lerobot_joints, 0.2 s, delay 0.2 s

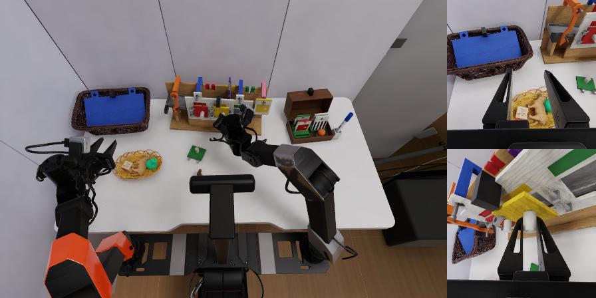R joints 46 116 -73 -22 -27 59, 430 -4 152, 90 28 -35, -5 -71 -71, 15. L joints 24 59 -34 -11 -33 8, 275 351 228, 95 -16 -26, -16 -99 0, 38. Camera -113 -1 855, 50 -1 -87, -1 -100 0
{"right_j1.pos": 45.9, "right_j2.pos": 116.3, "right_j3.pos": -73.3, "right_j4.pos": -21.8, "right_j5.pos": -26.8, "right_j6.pos": 58.8, "right_grip.pos": 16, "left_j1.pos": 24.2, "left_j2.pos": 58.6, "left_j3.pos": -33.6, "left_j4.pos": -10.9, "left_j5.pos": -32.7, "left_j6.pos": 8.4, "left_grip.pos": 41}

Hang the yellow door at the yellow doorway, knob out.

{"right_j1.pos": 45.7, "right_j2.pos": 117.3, "right_j3.pos": -75.2, "right_j4.pos": -20.3, "right_j5.pos": -26.6, "right_j6.pos": 58.8, "right_grip.pos": 0, "left_j1.pos": 24.2, "left_j2.pos": 58.6, "left_j3.pos": -33.6, "left_j4.pos": -10.9, "left_j5.pos": -32.7, "left_j6.pos": 8.4, "left_grip.pos": 42}
